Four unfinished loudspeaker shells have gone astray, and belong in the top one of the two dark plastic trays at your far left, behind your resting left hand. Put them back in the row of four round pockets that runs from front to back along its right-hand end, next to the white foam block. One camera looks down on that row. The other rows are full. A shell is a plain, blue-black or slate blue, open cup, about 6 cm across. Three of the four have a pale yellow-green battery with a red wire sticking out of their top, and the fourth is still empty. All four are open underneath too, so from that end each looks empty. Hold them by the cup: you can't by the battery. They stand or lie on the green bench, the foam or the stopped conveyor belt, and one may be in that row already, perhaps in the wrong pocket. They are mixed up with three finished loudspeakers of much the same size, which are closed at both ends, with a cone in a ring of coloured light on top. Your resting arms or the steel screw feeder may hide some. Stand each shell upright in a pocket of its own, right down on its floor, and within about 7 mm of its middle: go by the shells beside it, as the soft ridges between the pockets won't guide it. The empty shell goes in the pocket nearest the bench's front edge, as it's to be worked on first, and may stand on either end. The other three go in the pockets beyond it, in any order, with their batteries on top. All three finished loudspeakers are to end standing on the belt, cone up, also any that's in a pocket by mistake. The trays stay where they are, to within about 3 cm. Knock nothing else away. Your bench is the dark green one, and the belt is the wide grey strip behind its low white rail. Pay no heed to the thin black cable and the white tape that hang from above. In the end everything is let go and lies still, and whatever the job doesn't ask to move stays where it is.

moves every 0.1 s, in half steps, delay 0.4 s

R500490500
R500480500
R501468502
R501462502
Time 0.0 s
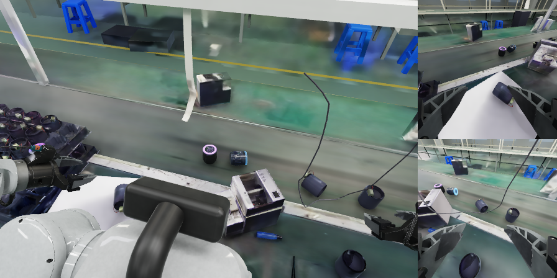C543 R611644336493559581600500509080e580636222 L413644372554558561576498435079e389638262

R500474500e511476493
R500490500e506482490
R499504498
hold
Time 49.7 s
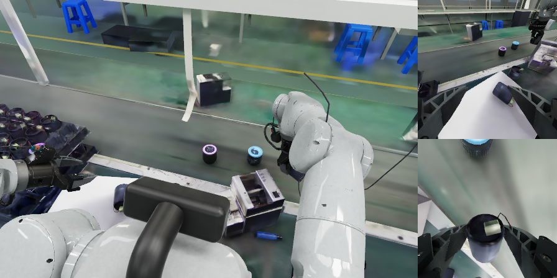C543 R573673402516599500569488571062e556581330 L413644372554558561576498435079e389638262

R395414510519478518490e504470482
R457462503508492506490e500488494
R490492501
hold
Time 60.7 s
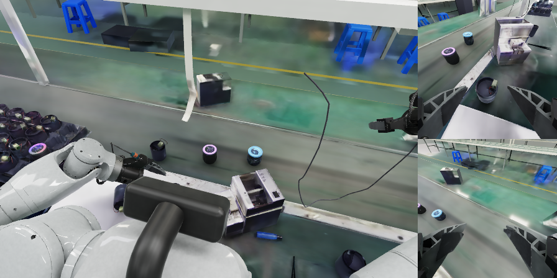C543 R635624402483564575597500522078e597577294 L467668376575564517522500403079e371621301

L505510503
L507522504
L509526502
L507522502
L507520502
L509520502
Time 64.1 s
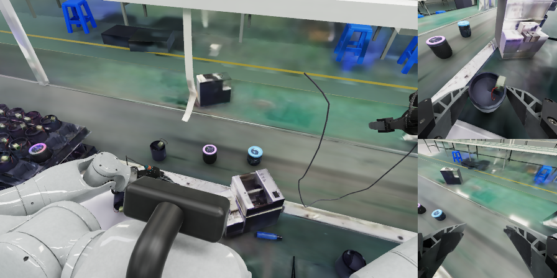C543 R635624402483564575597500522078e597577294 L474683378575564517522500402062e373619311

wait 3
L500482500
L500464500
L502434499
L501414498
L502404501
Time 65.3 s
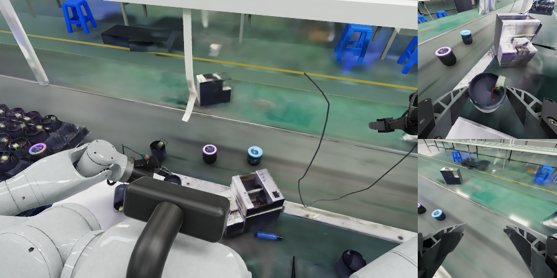C543 R635624402483564575597500522078e597577294 L474672378574565516522500402062e371616310

hold
L499498504500498500490e500498500
L496498516499494498490e499494502
L490498534499488498490e498488507
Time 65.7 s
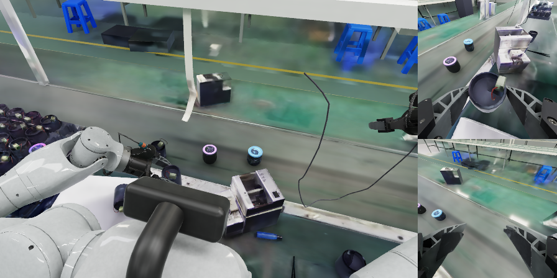C543 R635624402483564575597500522078e597577294 L474660378575564517522500402062e371616309

L481498553501482496490e499482511
L473498569501476496490e497478513
L463498587501468496490e499474519
L453496602500464494490e499468521
L440496614500458494490e502466524
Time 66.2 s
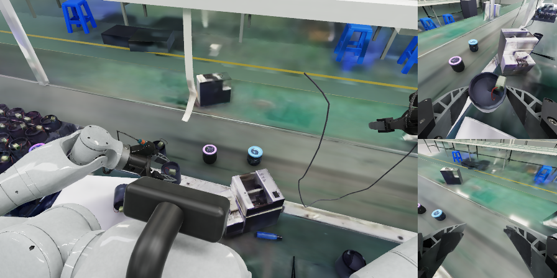C543 R635624402483564575597500522078e597577294 L473659382575563520527500404062e371615309

L422496625501450496490e503462526
L407494629501446498490e505460528
L389492632502442499490e508460531
L372488630502438499490e511460532
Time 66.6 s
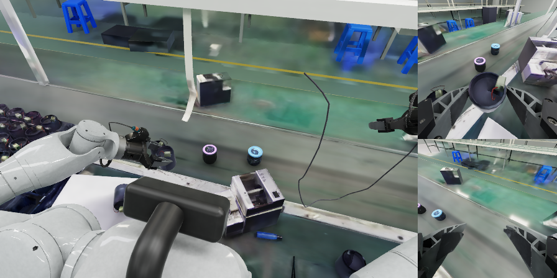C543 R635624402483564575597500522078e597577294 L465657402570559540551498414062e371609314

L357486622502434501490e513460534
L344482611503430503490e516458535
L337478596503430503490e520460536
L334478576501430504490e523462537
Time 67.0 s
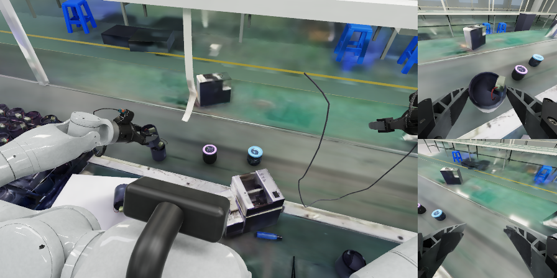C543 R635624402483564575597500522078e597577294 L448655426554557563577497437062e372602319

L335476555499428502490e525464537
L344472534499430502490e526466536
L357472516499434502490e528470534
L373474497496436501490e528472534
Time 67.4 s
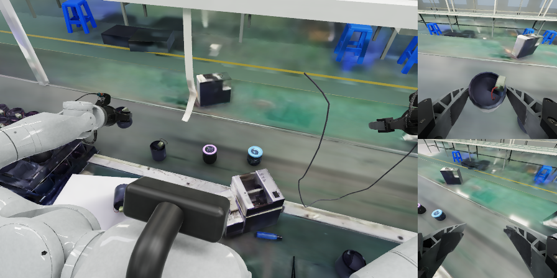C543 R635624402483564575597500522078e597577294 L416652449516556582598497483062e375593326

L391478482496440501490e529476531
L412478474496444499490e528478528
L429484467493450498490e526482526
L448482469495458497490e525486522
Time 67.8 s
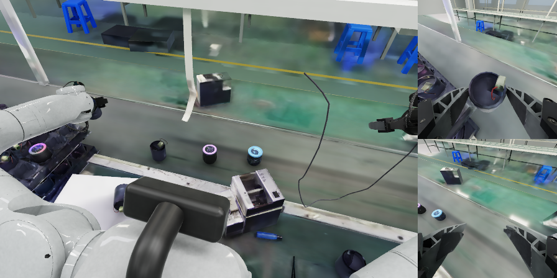C543 R635624402483564575597500522078e597577294 L384647457473557577594498534062e381586333

L462486469495464497490e522488519
L474490474496472499490e519490516
L485494481498480499490e513494511
L491496488498488499490e508498506
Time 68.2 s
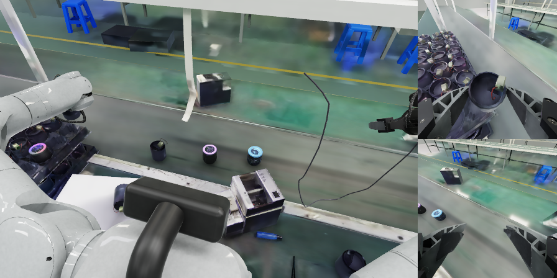C543 R635624402483564575597500522078e597577294 L363642450443562555569499572062e387581339

L495498495e503500503
hold
hold
hold
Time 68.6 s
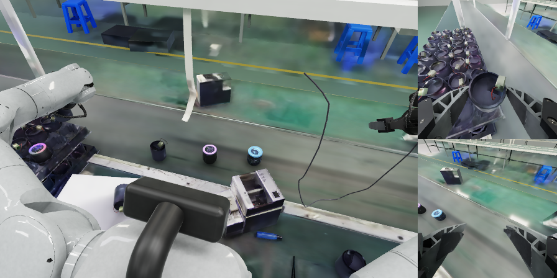C543 R635624402483564575597500522078e597577294 L359641445436564542555500584062e390579342

hold
L501512498
L501524496
L502530493
L501520496
L499520498
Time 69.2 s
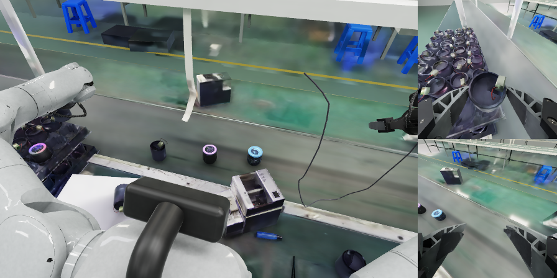C543 R635624402483564575597500522078e597577294 L358641445435564541553500584062e390579342

L498526501
L498532501
L498530499
L500526500
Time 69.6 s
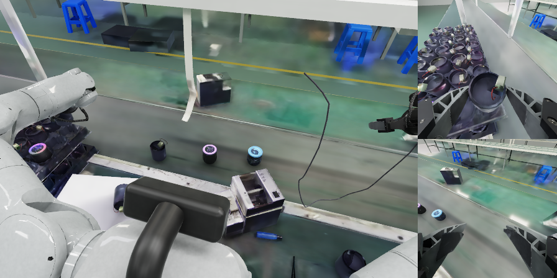C543 R635624402483564575597500522078e597577294 L359645444435565541553500585062e390581343

L500524500
L500522500
L500520500
L500518500
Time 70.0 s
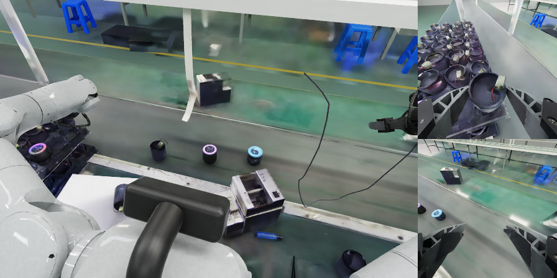C543 R635624402483564575597500522078e597577294 L359651444435565541553501585062e391582344

L501516502
L501514502
L500512500
L498512501
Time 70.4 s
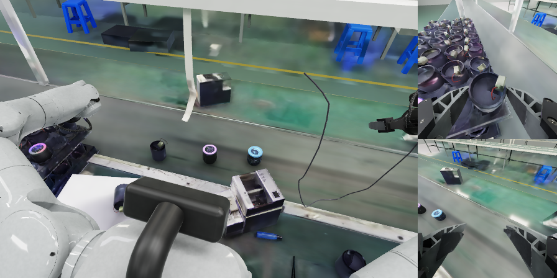C543 R635624402483564575597500522078e597577294 L359655444435565540553501585062e391584345

L500512500
L500510500
L501508502
L501508502
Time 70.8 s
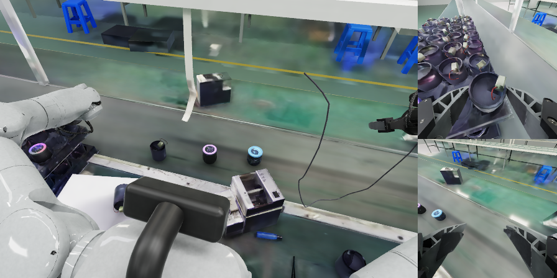C543 R635624402483564575597500522078e597577294 L359658444435565540553501585062e392585345

L501506502
L501506502
L501506502
L500506500
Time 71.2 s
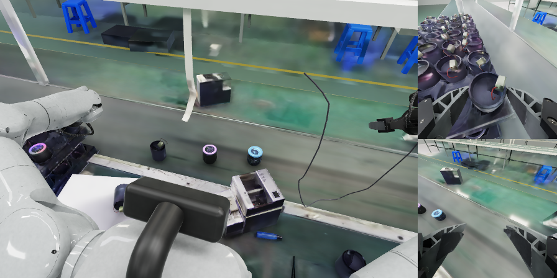C543 R635624402483564575597500522078e597577294 L359660444435565540553501585062e392585346

L498504501
L501506502
L500506500
L500506500
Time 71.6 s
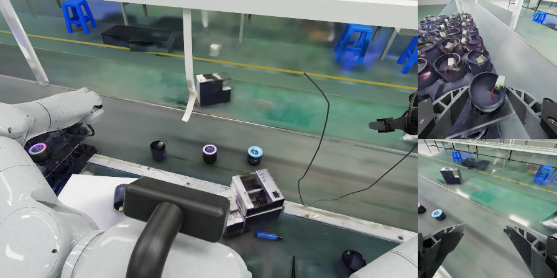C543 R635624402483564575597500522078e597577294 L359662444435565540553501585062e392586346

L501506502
L500506500
L499504502
hold
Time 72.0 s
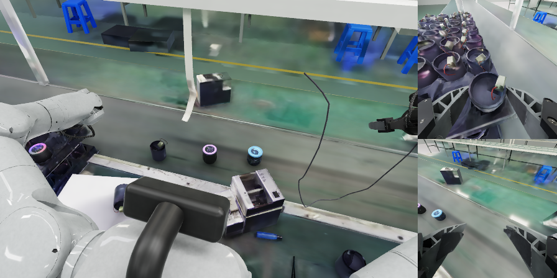C543 R635624402483564575597500522078e597577294 L359663444435565540553501585062e392586347

hold
hold
hold
hold
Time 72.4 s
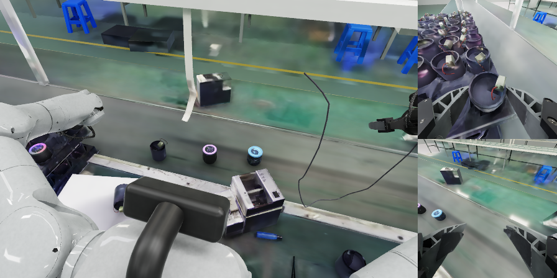C543 R635624402483564575597500522078e597577294 L359663444435564541553501585062e393587347

hold
hold
L501502498500500500514
L501502498500500500509
L499502498500500500506
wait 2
